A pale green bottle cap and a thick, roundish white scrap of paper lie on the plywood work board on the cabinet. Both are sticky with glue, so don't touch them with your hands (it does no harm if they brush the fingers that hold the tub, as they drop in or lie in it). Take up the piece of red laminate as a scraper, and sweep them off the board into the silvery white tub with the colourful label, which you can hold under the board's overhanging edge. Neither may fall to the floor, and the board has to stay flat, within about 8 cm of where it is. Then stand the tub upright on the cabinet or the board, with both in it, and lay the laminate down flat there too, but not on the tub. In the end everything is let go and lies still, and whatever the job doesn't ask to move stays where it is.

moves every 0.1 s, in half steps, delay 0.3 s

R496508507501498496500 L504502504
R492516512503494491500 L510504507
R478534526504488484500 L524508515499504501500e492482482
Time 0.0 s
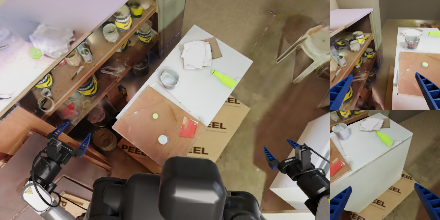C572 R618734289474556578595502530102e608699175 L412735304544524587589501455102e423747203

R470550538508482477500 L534512522499506504500e487476479
R453566549511474469500 L552522530496510504493
R445578558510470460500 L560526538497510506493
R429582563510462454500 L575526549497512506491
R421582563509460450500 L583528555497514506494e485508527
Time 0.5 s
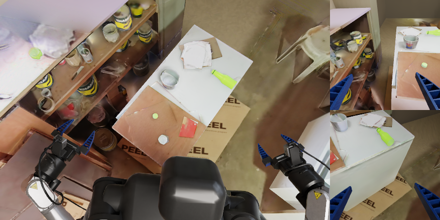C572 R614742295476557579591486538102e611702178 L417737308546526585588502452101e421745201

R418576557507458449500 L589528557499516507491e482508536
R412570552507456449500 L592532557497514509494
R415560546504456449500 L593530559497514509491
R410552542502456449500 L595530557499516507493
R412540538502456449500 L592528557497516506491
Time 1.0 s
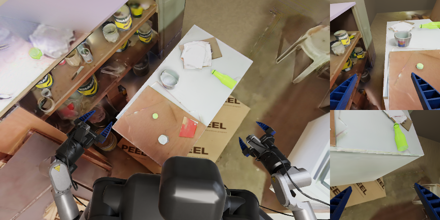C572 R600763310479562576558446560102e622705192 L436745321552532580583506444087e419748208

R409536532499456449500 L592530557497516506494
R407530525497452448495 L591530559497516509491
R406524521496450449495 L591530559496514507494
R407518514492450451500 L592528560499514507491
R404514508489450451500 L592532557499516507494
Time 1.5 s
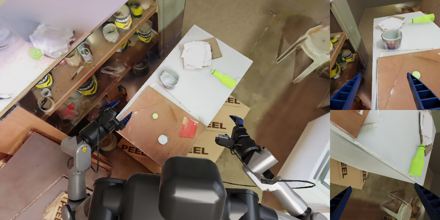C572 R581776319484572568500431573101e627720216 L458754335559538572575509434074e417753225

R402506504488448452500 L592532557496516507491
R400504498483446454500e451456685 L592530560496514507493
R402502493481446457500e446378711 L591528559497514506491
R416498492482442450500e413342704 L590528556497514506494
R425494489480444451500e391364667 L579526550497512506493
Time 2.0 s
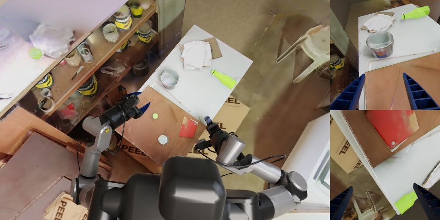C572 R558782319492584553442453566098e618728250 L480763350564544563565512425060e422756247

R426492488480446454500e377392629 L572520543497512506495
R440488496486460468500 L556516537499508504495
R455494493488472480500 L546512530499506501500
R472498492491482489500 L530510518499504501500
R480498495494488492500e465460519 L519504512
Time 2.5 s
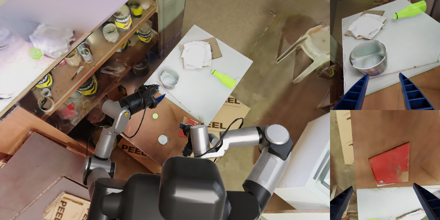C572 R540783314502594535410487541098e601705287 L498770362567550555557513419049e431755264

R493500499497494494500e479464510 L510502507
R497496506 L506500503
hold
hold
hold
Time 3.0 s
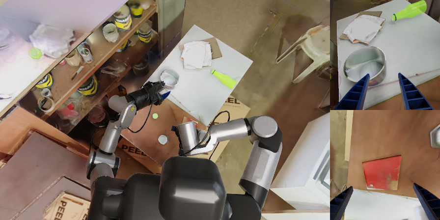C572 R533782313508595529404500527098e589697293 L505772367568551553555513417047e436753271

R500504500 L512502508497502506500
R500508500 L519506515493500510500
R500518500499502501500 L540510533488498519500
R501528499e487480505 L556518548482496527500
R503538497e482478508 L561520549485498527494
R507536501503500497500 L552526541486498523494
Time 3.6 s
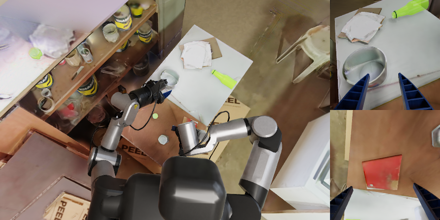C572 R533783313508595529404500527098e588697293 L507773369564557551555513417047e439751275

R506534500 L529540522489498514489
R503532497e483494506 L516542510496500507492
R501524499e480484506 L501540501499500501492e496496502
R503514503500500497500 L501528499e487498502
R500512500 L494514500500500503478
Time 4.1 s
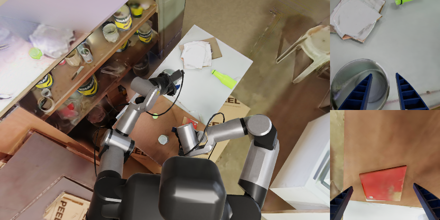C572 R533792313508595529404499528098e586696294 L518781379551573545554513417037e452741290

R499512499 L497506500499500501480
R500510497 L496500502500500500479
R501506499e493492502 L496500502500500500488
R501504499e493490502 L497500500500500500493
R501504499 L497500500500500500493
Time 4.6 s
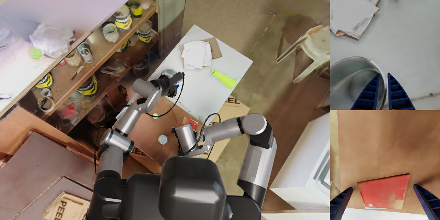C572 R533795313509595529404500528098e583695295 L519786378551574545554513417012e452740290

R500504497 L497500500500500500493
R500504497
R500504497
R500504497
R500504497
R500504497
R500504497
R500504497
R500504497
R500504497
R500504497
R500504497499500501477 L500492500
R500504497499500501477 L499482499
R500502497499500501471 L496462496
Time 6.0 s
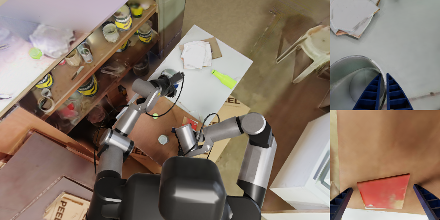C572 R533795313509595529404500529098e582694295 L518786378551574545554513417008e451740290

R499500499500500500483 L496444493
R499500499500500500484 L482444475503504500493
R499500499500500500484 L471450455503508500493
R500498497499500501490 L447474425500512500493
R499494499 L434488404500514500493e397518449
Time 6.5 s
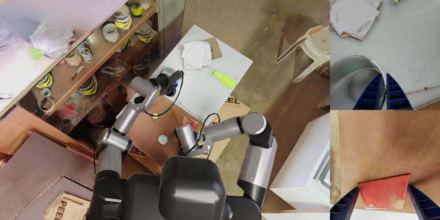C572 R534795313508595529404500529077e583694295 L517778376551574544553513416008e448740289

R499484499494502503490 L422502390500516500493e382512435
R497476500492504506490 L419506385499518501493
R493468504490506510490 L419506382499518501493
R489466503488508513490 L421504383500518500493
R483466503485508513490 L425506379500516500493e397470399
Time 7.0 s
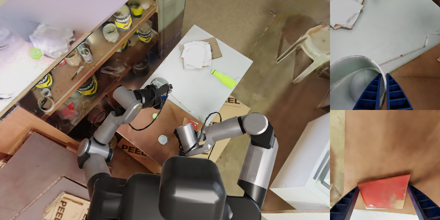C572 R533794311507597525404500530077e584692295 L502772354557573537542513410008e427743278

R480468503483510515490e518478492 L428506379500516500493e401454392
R477470503481512517490 L429510374499516501493
R477474503478512518490 L430508376499514501493
R475478503476512519490 L433508373499514501493
R473482502476512519490 L436508373497514500493
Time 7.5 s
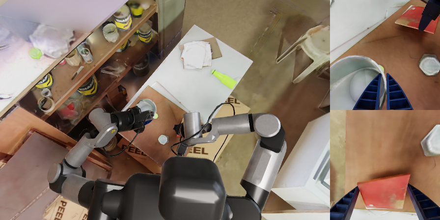C572 R530787310497600510407494536077e589688293 L484773323563573527526514404008e403738253

R475482503476514519490 L437510371497514500493
R475482503475514520490 L437508371497512500493
R477484503475514520490 L445514378497510500493
R480486503474514519490 L451520387497510500493
R482488505475514518490 L469540407497506500493e535456411
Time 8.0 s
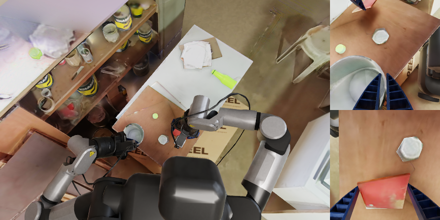C572 R523781309481597488413489547077e592690292 L468774290566573517510514401008e396727220

R479488505475512518490 L485558425497502500493e530466437
R480490503474512519490 L506582445
R480490503474512519490 L522596463
R485494505476512516490 L536594476
R485494505481510515490 L542588485
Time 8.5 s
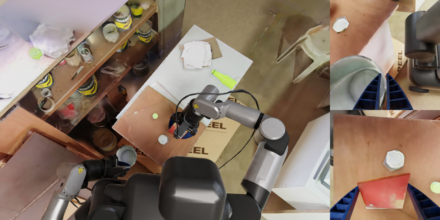C572 R518778309464589471420487558077e593695291 L460781267567574511501514401008e403718196

R489496503482508513490 L548560499
R490496502483508512490 L553536511
R493496502489506509490 L554512524
R493496502490504507490 L553500526
R494498500493504504490 L542496520
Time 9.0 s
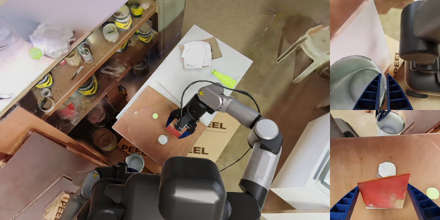C572 R514776309449575458427488567077e591703292 L468803261567574510502512401008e410727194

Re496492504 L529498513
Re497488503 L513498507
R504500504 L507498504
hold
hold
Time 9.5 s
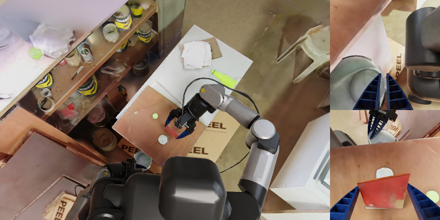C572 R512775309443569454431490571077e590706292 L478805266567574511502513401008e413735198

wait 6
R494510494
R490520490497502500490
R478522479
R470518471496502502490
R455508457496498504490
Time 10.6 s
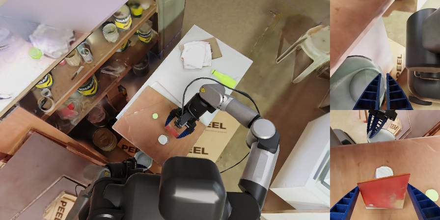C572 R511776309443569455431490571077e589705292 L479805266567573511502513401008e413736198

R448502450494498506490
R444500446494498506490
R445500448494500506490
R444500446494500506490
R444500446494498506490
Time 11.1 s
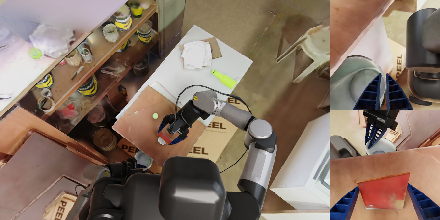C572 R502778301441566453431490572077e588708292 L479805266567573511502513401008e413736198

R445500448494498506490
R448500450494500506490
R456500456496500504490
R462502461496498504490
R468502470e487522496
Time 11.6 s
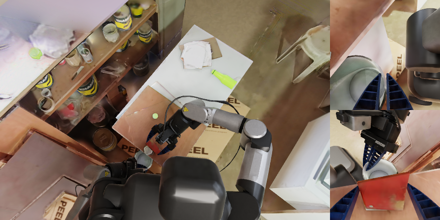C572 R488778289438561450432490573077e585711292 L479805266567573511502513401008e413736198

R474500475
R483498481497500503490
R487498488
R496494499501498501490
R500486503506494500490
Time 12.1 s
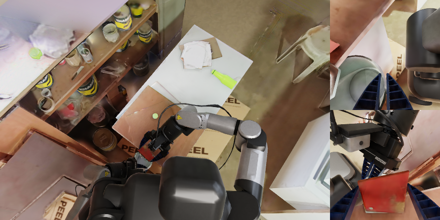C572 R480778281437558449432490573077e581714292 L479805266567573511502513401008e413736198

R506472517513484501490 L494500503
R511458527520476502490 L489500506
R515462539528468502490 L475502515
R519472543534462502490 L465502522
R524490553537458502490 L454502531
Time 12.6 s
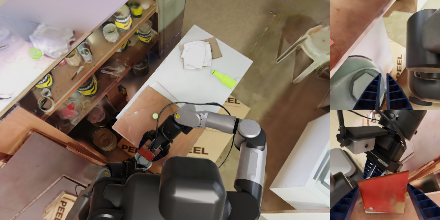C572 R481775282441561447426486566077e580712293 L479804267567573511503513401008e413736198

R528504557540454502490 L448502534
R530514562541454500490 L451502534
R531516563541454500490 L458502529
R536518567541454500490 L471502519
R539520570538454500490 L479502513
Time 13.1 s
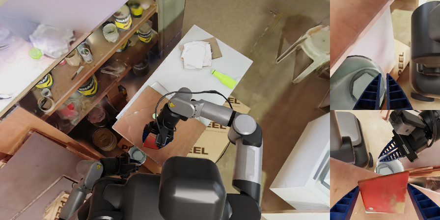C572 R488772295460577450408469526077e572703296 L469805273567573511502513401008e409736203

R537522574538454500490 L489500506
R537522577540454499490 L494500503
R537520580541454500490e499474501
R536520584540454502490e507476501
R543522591541454500490
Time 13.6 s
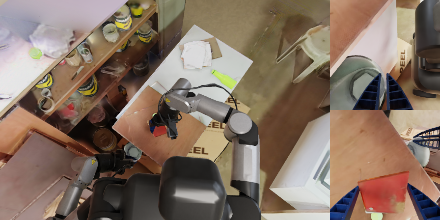C572 R497777311476591466408467478077e567699297 L464805277567573511503513401008e407736206

R539522592541454500490
R532530580535460501490
R527538570530466501490
R521544550520476500490
R515546536514484500490
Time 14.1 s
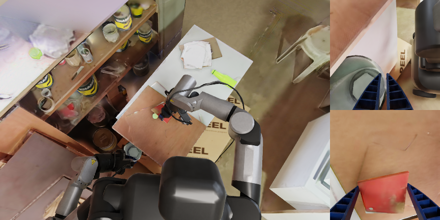C572 R507782335485599496432487428077e569696297 L464805277567573511502513401008e407736206

R506536520507490501490
R504524510504496501490
R500510506
R499506499
hold
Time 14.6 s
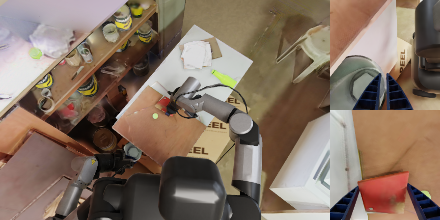C572 R511791346484598508446498416077e570700297 L464805277567573511502513401008e407736206

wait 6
R498504496498500496490
R497506492497500494490
R490504485497500494490
R487502479497500494490
R479500467
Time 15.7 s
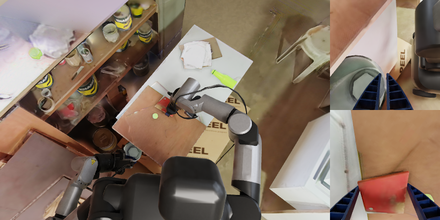C572 R511793346485599508446499416077e570701297 L464805277567573511502513401008e407736206

R475500460
R468498450
R465496444
R460496437
R459498433
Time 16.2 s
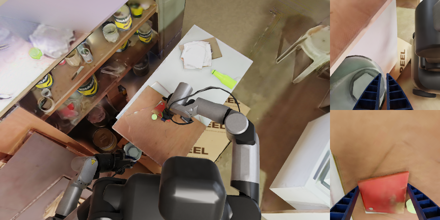C572 R506794338488599506446499416077e567700297 L464805277567573511502513401008e407736206

R457498432
R456496430e483506500
R457496432e482510499
R453498428
R457498432
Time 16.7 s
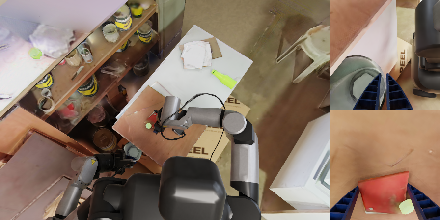C572 R497794322488599507445499416077e565698297 L464805277567573511502513401008e407736206

R460496437
R468498447
R472498454
R479498464
R482498469
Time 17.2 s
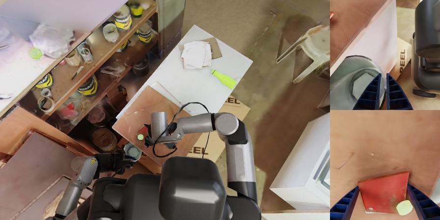C572 R487793307488599506445499416077e559700297 L464805277567573511502513401008e407736206

R490500482
R493500490
R497498497
hold
hold
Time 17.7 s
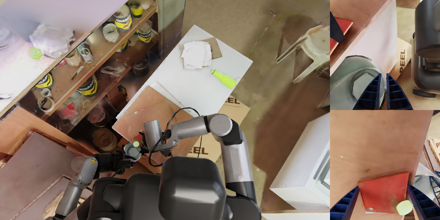C572 R482793298488599506446499416077e554700296 L464805277567573511502513401008e407736206

hold
R497498500503496500490
R496498499503494500490
R493494496501486499490
R490492496504478498490
R486490498504478498490
R486492498504480498490
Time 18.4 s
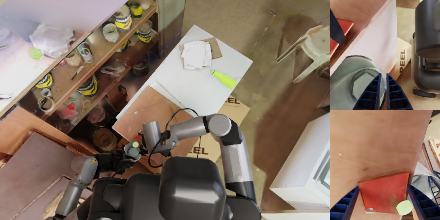C572 R481793298488599507449500414077e553699296 L464805277567573511502513401008e407736206

R489494500503486500490
R493496499501492501490
R496496499
R497498500
hold
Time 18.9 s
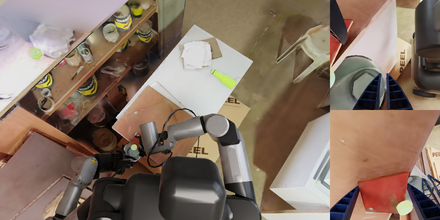C572 R479792297488599508464503407077e551698296 L464805277567573511502513401008e407736206

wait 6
R497498503503494500490
R494498506504486498490
R490496513511472497490
R486494517517462500490
R481492517523456499490
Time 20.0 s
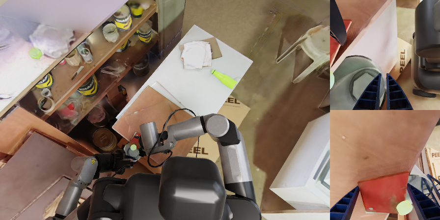C572 R478791297487599509468504405077e550698296 L464805277567573511502513401008e407736206

R482492516525452499490
R479490513528452502490
R482492510530454504490
R486490509533454506490e518502504
R486490506534456510490e527510506
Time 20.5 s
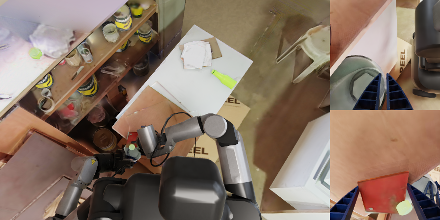C572 R473789302481596522504523403077e549695296 L464805277567573511502513401008e407736206

R490494499534460513490
R491496495534460513490
R497498492530466512490
R498498493526472511490
R500502494516480507490e533536501
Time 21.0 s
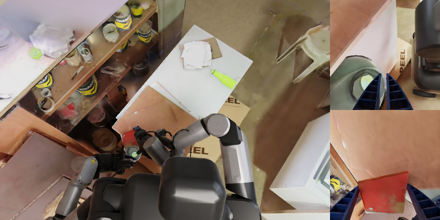C572 R467785305462584539534552421077e553695297 L464805277567573511502513401008e407736206

R503504494509488503490e528534499
R501502496
hold
hold
hold
